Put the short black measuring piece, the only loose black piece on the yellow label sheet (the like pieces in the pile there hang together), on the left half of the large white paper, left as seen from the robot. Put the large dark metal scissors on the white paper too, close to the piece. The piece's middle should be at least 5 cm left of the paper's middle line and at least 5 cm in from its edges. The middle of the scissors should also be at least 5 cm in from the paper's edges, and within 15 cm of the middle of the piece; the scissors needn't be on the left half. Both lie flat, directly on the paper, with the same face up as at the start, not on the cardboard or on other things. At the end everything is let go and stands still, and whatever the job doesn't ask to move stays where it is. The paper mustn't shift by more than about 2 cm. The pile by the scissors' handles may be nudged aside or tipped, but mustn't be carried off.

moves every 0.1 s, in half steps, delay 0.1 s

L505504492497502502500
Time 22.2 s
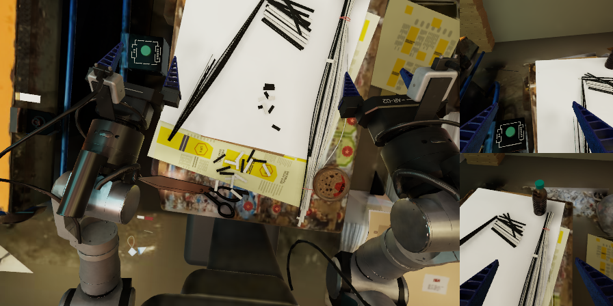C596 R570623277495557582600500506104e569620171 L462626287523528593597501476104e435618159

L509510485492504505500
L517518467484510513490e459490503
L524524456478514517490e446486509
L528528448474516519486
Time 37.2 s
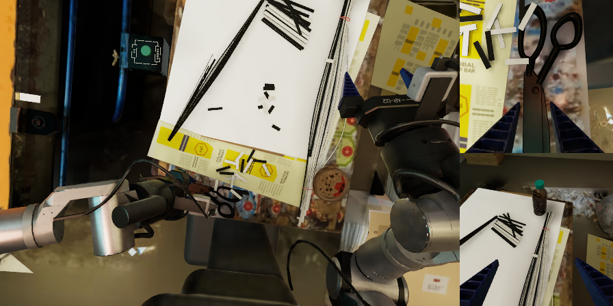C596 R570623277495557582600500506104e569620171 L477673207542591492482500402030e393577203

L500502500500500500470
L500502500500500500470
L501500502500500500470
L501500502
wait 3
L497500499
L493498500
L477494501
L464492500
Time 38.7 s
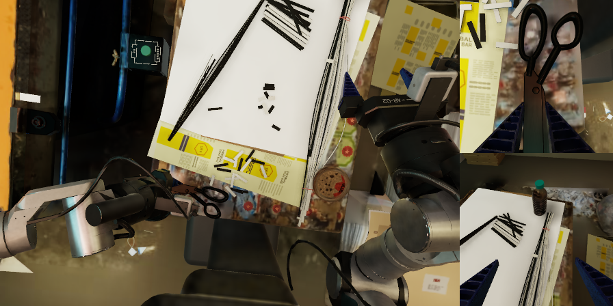C596 R570623277495557582600500506104e569620171 L466672207541591493482500402030e388566200

L477460505
L487460509
L497466507
L502480503
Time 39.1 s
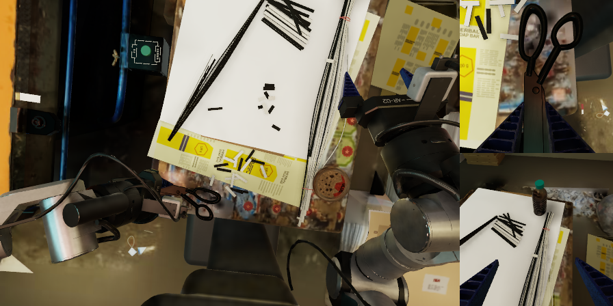C596 R570623277495557582600500506104e569620171 L463665208541591492482500402030e386559199

L504492502
L503496501
L503498501
L503498501
L503498501
L503498501
L503498501
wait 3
L504498514500494500490
L509500528500488500490
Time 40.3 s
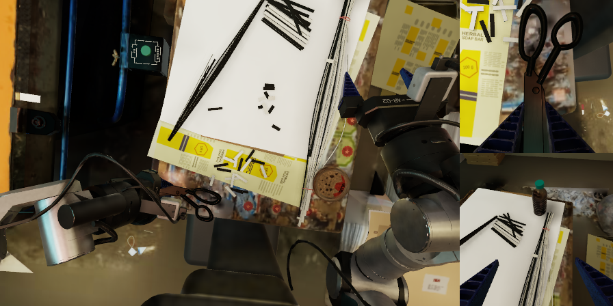C596 R570623277495557582600500506104e569620171 L463664209542591493483500401030e386559199

L517502551500480500490
L521502565500474500490
L518500557501480502490
L517500556500480500490
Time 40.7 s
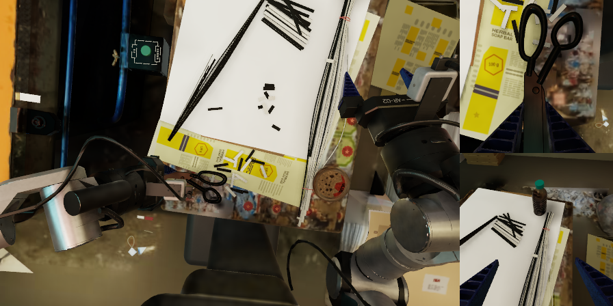C596 R570623277495557582600500506104e569620171 L467664220542591499498500400030e388562202

L521502565500474500490
L518502567501474502490
L519500566500476500490
L520500571500474500490
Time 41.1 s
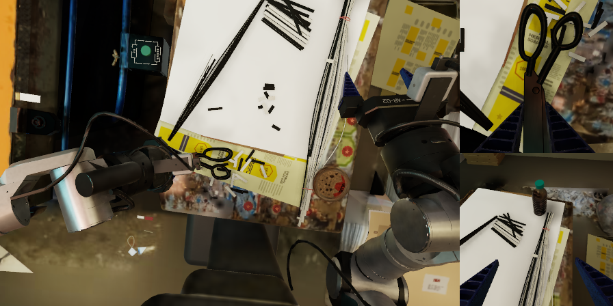C596 R570623277495557582600500506104e569620171 L471664232542591506516499401030e391567206

L520500568502474499490
L520500568503474501490e520536516
L520502571501474502490
L521500565500476500490
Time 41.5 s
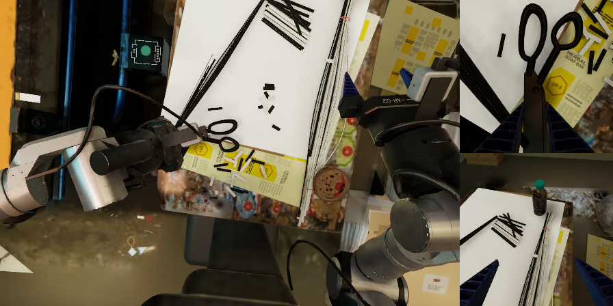C596 R570623277495557582600500506104e569620171 L476664246540591515534500406030e395573210

L519500566500474500490
L521500572500472500490
L519498569502474499490
L519498569503474501490
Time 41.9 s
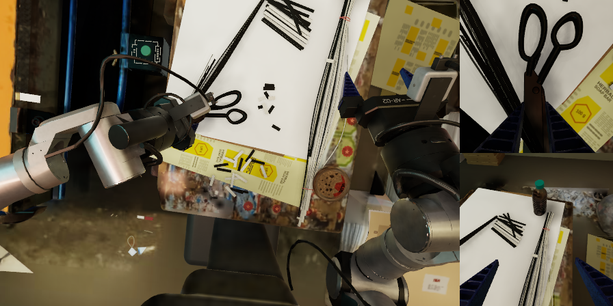C596 R570623277495557582600500506104e569620171 L480664259537591522551500414030e402579216

L520500571501474502490
L520498568500476500490
L519500569500474500490
L520500571500472500490e549528523
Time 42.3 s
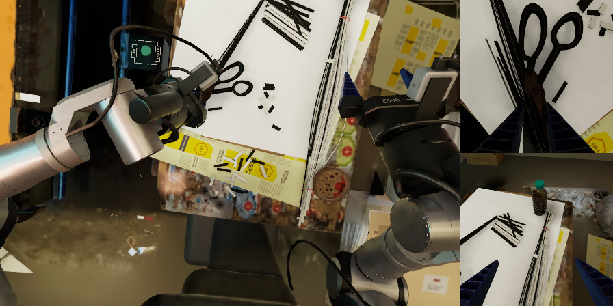C596 R570623277495557582600500506104e569620171 L484665272532591527566500425030e410584221

L519498566502476499490e546526520
L514504555500480500490
L510510544501484502490
L508508538501486502490
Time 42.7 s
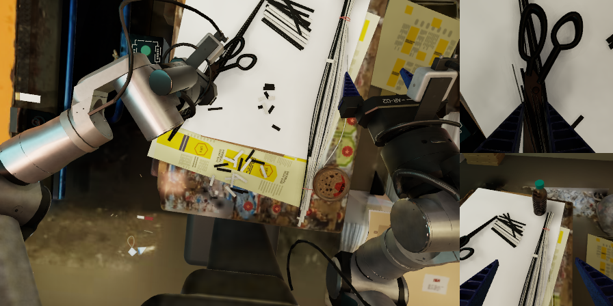C596 R570623277495557582600500506104e569620171 L488665284527591532576500435030e418588224

L505506526500490500490
L504510517
L503514512
L502514511
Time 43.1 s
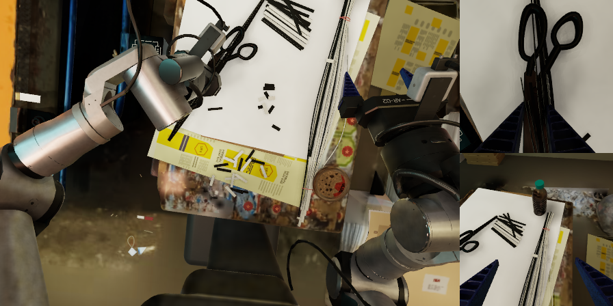C596 R570623277495557582600500506104e569620171 L489668287526591533579500439030e422589226

L502512511
L501510509
L503510508
L503512508
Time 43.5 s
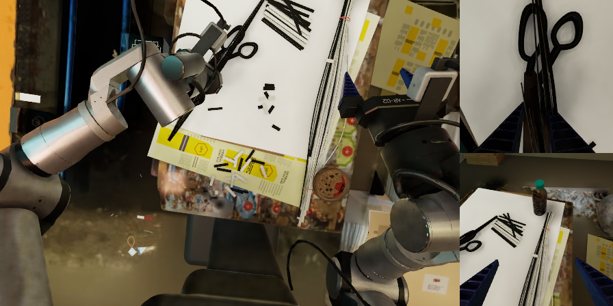C596 R570623277495557582600500506104e569620171 L489670289526591533579500439030e423590226

L502508506
L501502504
hold
hold
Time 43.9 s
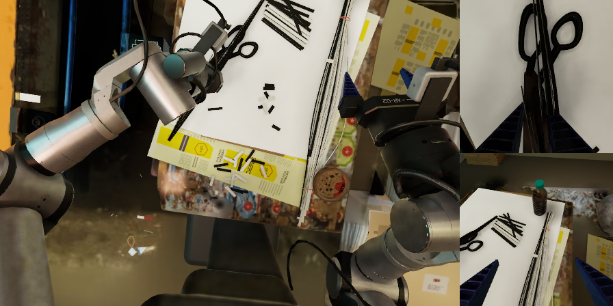C596 R570623277495557582600500506104e569620171 L489671289526591534579500439030e424590226

hold
L500500500500498500524
L500500500500498500524
L500500500500500500520
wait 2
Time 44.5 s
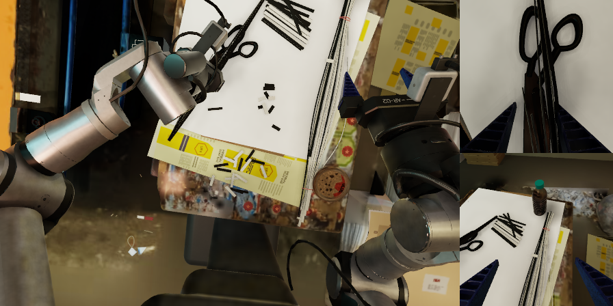C596 R570623277495557582600500506104e569620171 L489671290526590534579500439053e424590226

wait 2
L498490497
L497476495
L491444489
L485420481
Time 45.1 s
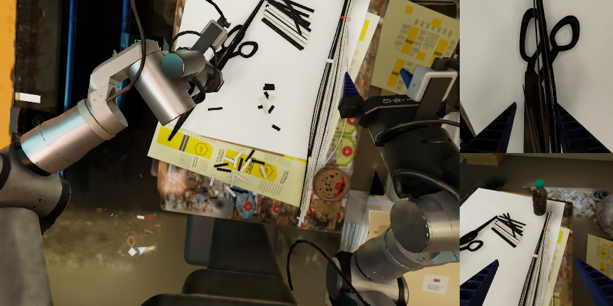C596 R570623277495557582600500506104e569620171 L488666288526591533579500439053e421587227

L482404476
L481402472
L486424478
L490448485
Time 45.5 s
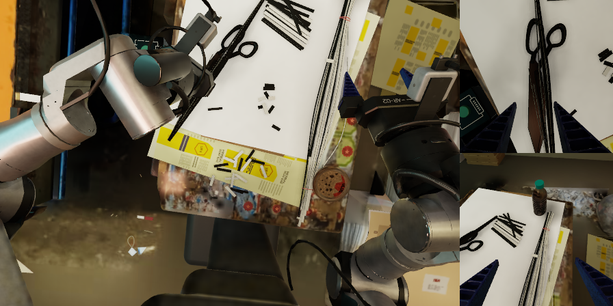C596 R570623277495557582600500506104e569620171 L484647283526590534579500439053e414581226

L495476492
L497492499e501506497
Le503510498
hold
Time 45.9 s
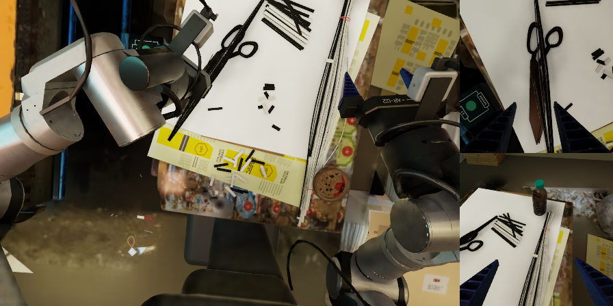C596 R570623277495557582600500506104e569620171 L484644282526590534579500439053e412579226

hold
hold
hold
hold
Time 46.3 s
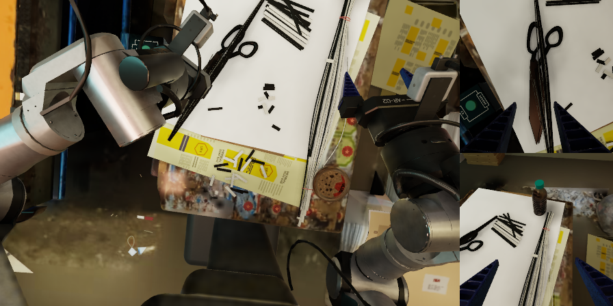C596 R570623277495557582600500506104e569620171 L484644282526590534579500439053e412579226

hold
hold
hold
hold
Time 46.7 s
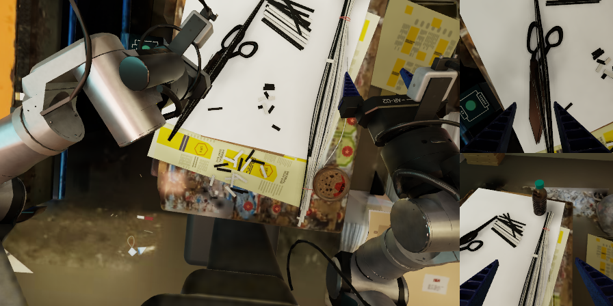C596 R570623277495557582600500506104e569620171 L484644282526590534579500439053e412579226

hold
hold
hold
hold
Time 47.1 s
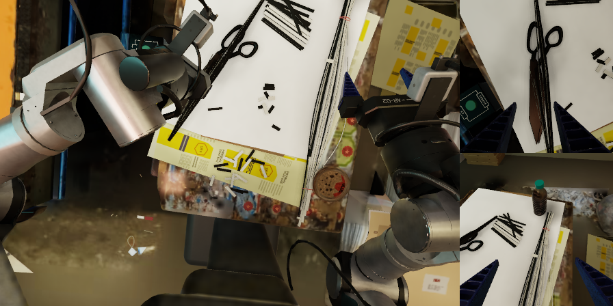C596 R570623277495557582600500506104e569620171 L484644282526590534579500439053e412579226

done
